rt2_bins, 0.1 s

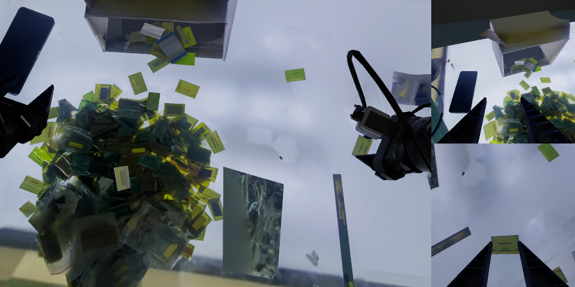R 443 -248 30, 17 45 -88, 94 -34 0, 42. L 448 312 223, 80 -23 -55, -26 -96 2, 54. Camera 186 7 1004, 24 2 -97, 9 -100 0

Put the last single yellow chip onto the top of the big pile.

0 127 133 130 128 128 128 178 128 128 128 128 128 128 120
